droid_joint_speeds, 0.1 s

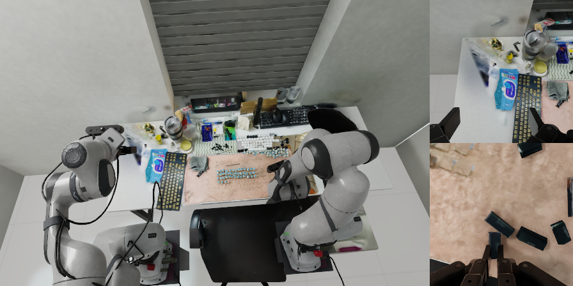R joints 5 17 5 -173 8 190 -16, 267 -323 18, 0 0 -100, 30 -95 0, 11. L joints 4 -64 5 -161 2 125 7, 349 410 458, 48 1 -88, -1 -100 -1, 88. Camera -110 40 1320, 47 -2 -88, -7 -100 -2

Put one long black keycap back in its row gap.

[0.08, -0.49, -0.13, -0.04, -0.05, -0.47, -0.16, 1.00, 0.00, 0.00, 0.00, 0.00, 0.00, 0.00, 0.00, 0.01]
